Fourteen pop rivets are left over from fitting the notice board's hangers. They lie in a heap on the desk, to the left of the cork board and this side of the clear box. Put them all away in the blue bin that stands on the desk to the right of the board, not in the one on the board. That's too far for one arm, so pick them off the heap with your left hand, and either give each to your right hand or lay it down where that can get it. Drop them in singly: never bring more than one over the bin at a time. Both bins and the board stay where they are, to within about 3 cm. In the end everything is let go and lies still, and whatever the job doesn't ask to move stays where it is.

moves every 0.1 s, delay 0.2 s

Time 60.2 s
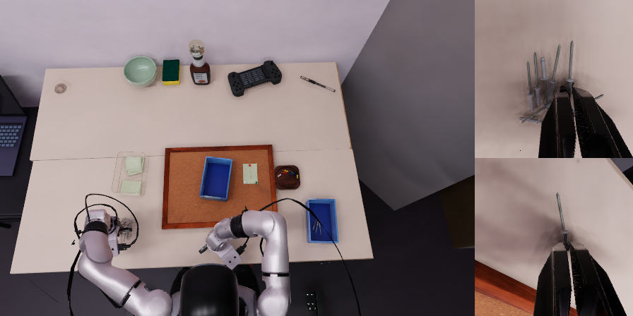C569 R485780277499600499426499433004e520703283 L402780288500600499401499487004e415702261

R503475500 L499475499
R501469498 L498470498
R501469497 L498470496
R501480496 L498481496
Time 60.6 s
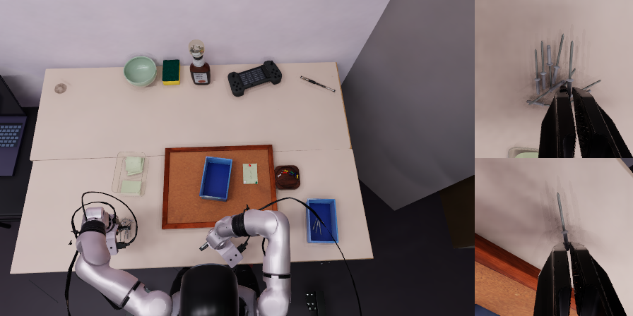C569 R486773279500600502425501434004e522699282 L402772289500600500401500487004e415699260

R501492497 L498492496
R501499498 L499499497
hold
hold
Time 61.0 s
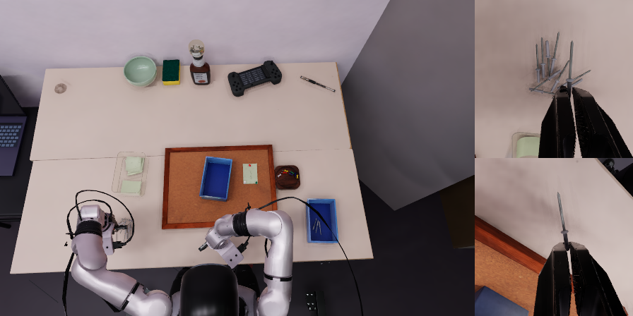C569 R487768278500600500426500433004e523695281 L402768288500600498401500487004e414696259

hold
hold
hold
hold
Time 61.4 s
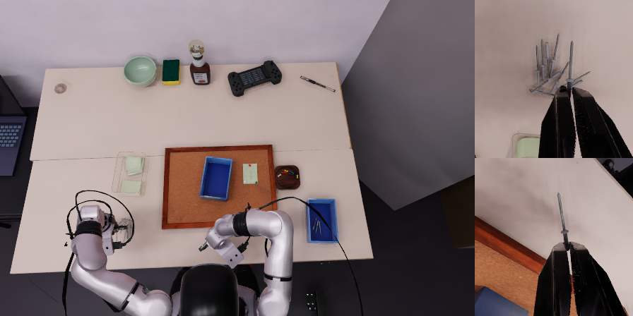C569 R487768278501600500426500433004e524695281 L402768288500600498401500487004e414696258

hold
R513498504501504500496 L513500499501497500497
R527496507502508499496 L527500497501494500497
R538496508502509498496 L542501496500493497497
R540497507502508498496 L547502496500493497497
R540498507502507498496 L546502496500493497497
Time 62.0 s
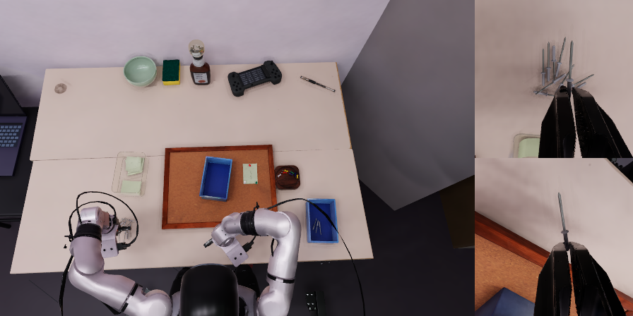C569 R492766280500600501420501439004e529694280 L406767287498600498402497483004e413695256

R541498507502507498496 L547502495500492497497
R541498506502507497496 L546502494500492498497
R541497507501507497496 L545502493500491498497
R540498507501507497496 L544502493500491498497
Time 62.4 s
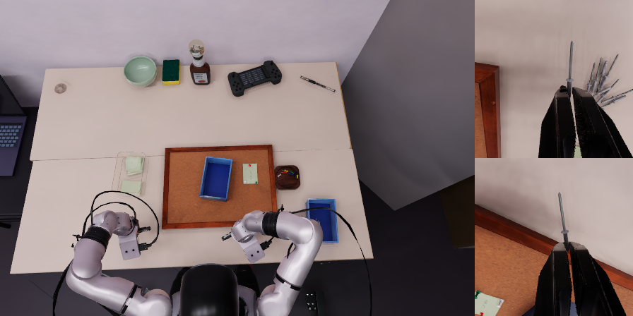C569 R507764284502600504413503450004e541692276 L421768286499600499403498476004e413694255

R541498507501508497496 L545502493499492499497
R542498508502508498496 L545501494500492499497
R542497508502508498496 L545501494500492498497
R542497508502508497496 L544500494500491498497
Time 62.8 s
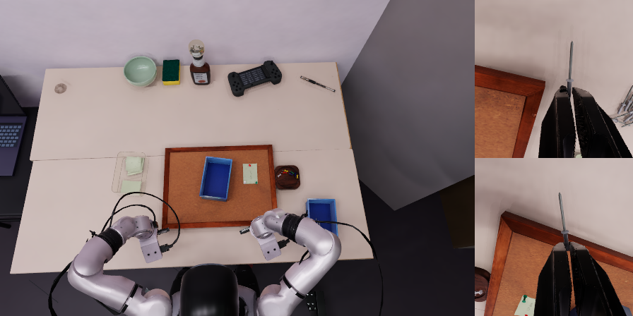C569 R521763287503600506408506461003e551691269 L435769284498600498406498467004e415693257

R541498508501508497496 L543501494500492499497
R542498508501508498496 L543502492499491499497
R543498509501508498496 L542502492499491499497
R543498509502508497496 L541502492499490499497
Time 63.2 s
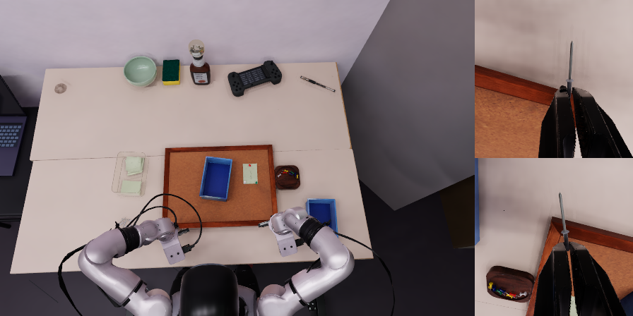C569 R535761290505600509404507472003e557691261 L450769282499600499408499460004e420694265

R543500509502508497496 L540503492499491499497
R543501509502509498496 L541504492499491499497
R543501509502509498497 L541504493500491499497
R543501510503511498497 L540505494500489499497
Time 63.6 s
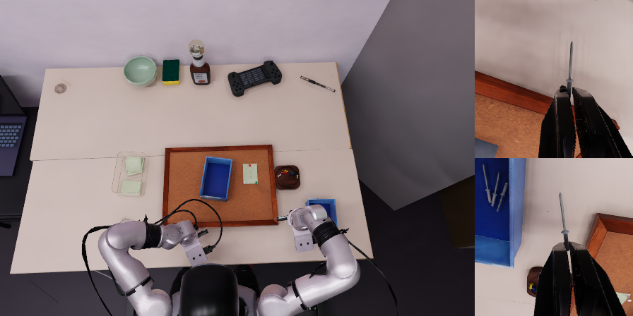C569 R549760294507599511402508483003e561692257 L464770280498600498412498452004e430696273

R544501510503512497497 L539505496500487499497
R543504510503513497497 L537509497500486499497
R543506509504514498497 L536512497501487499497
R533517507504514498497 L525514498501487499497
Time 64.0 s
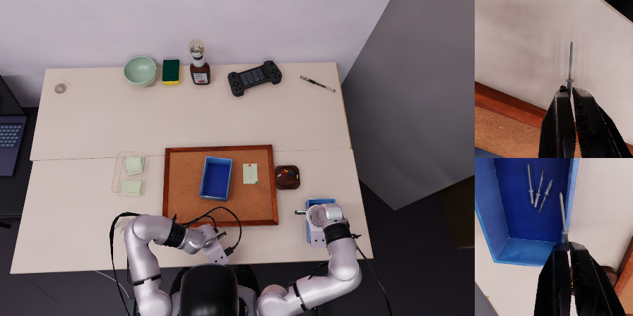C569 R563760297509599513400509498003e562694256 L479773278498600498417497444004e443701280

R524526506504514498497 L515514500501487499497
R512526504504513499497 L506510501500488499497
R506521503505512499497 L504506500500490499497
R504511502503508499514 L503502500500494499514
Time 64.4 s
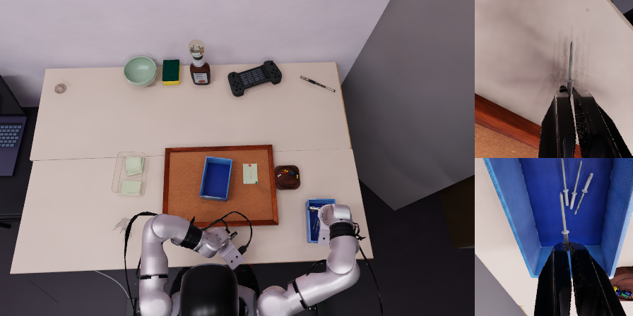C569 R573767299512598515402510515003e562696258 L486778277498600499426498433004e452708281

R502506500501503499513 L503500498499498499507
R502490499498497499508 L500492498499494499500
R502479498497493499500 L498484498499488499500
R495474493495489498500 L487480500499483499500
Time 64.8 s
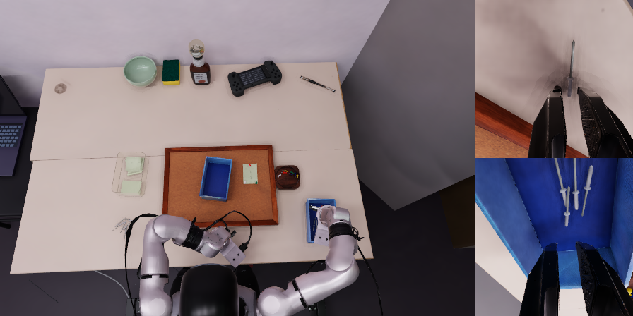C569 R573770301513597518403508523015e562698258 L487779278498600499431498427011e452710281

R487477489494487497500 L478480502500481499500
R473487488493485498500 L471485504500479499500
R467497487493484498500 L469490502499480499500
R462502487494485499500 L468492503499480499500
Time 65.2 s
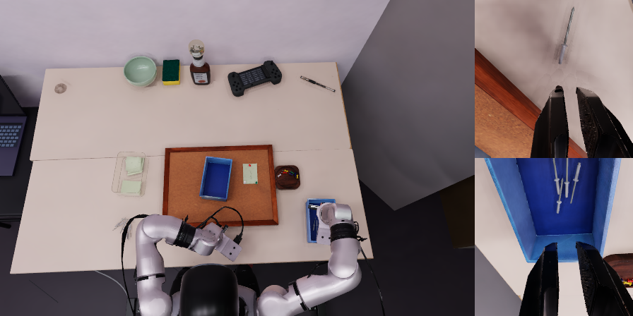C569 R569760300511598517401509511015e562694256 L480773279498600499449499414010e445709280

R459502488495485500500 L469493504500480499500
R463501490496486500500 L467494505500482499500
R466501492497487500500 L465495505500484499500
R472501494497489500500 L469496504500488498500
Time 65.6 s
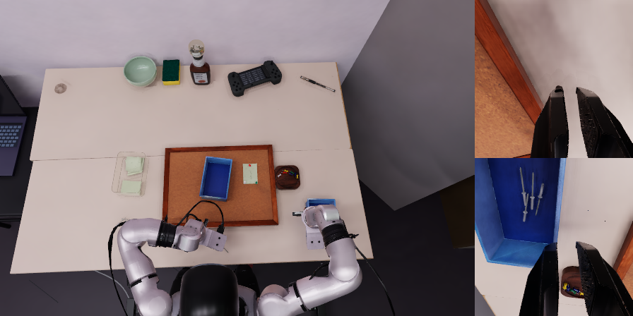C569 R557760295510599512401511492015e562693255 L467771281498600499474498404010e433708277

R468503492497490500500 L471498503499489498500e476487483
R464504491497491500500 L470499504499489499500e478488482
R459504490498490501500 L469499504498488499500
R459505489498490501500 L468500505499488499500
